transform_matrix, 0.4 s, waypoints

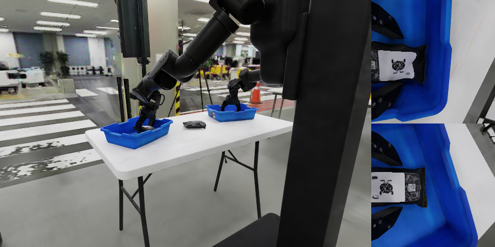R 579 -359 17, 31 -22 -93, -59 -81 0, 85. L 592 305 14, 39 4 -92, 40 -91 13, 88. Camera -535 808 403, 79 -55 -27, -57 -82 0
right matrix: 0.750 -0.586 0.307 0.579 -0.543 -0.810 -0.219 -0.359 0.377 -0.002 -0.926 0.017; gripper: 0.085
left matrix: 0.829 0.400 0.391 0.592 0.417 -0.908 0.044 0.305 0.373 0.127 -0.919 0.014; gripper: 0.088

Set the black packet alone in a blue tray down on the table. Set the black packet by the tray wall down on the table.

right matrix: 0.751 -0.587 0.304 0.579 -0.545 -0.810 -0.216 -0.360 0.373 -0.003 -0.928 0.022; gripper: 0.024
left matrix: 0.850 0.399 0.344 0.587 0.369 -0.917 0.151 0.306 0.376 -0.002 -0.927 0.020; gripper: 0.043
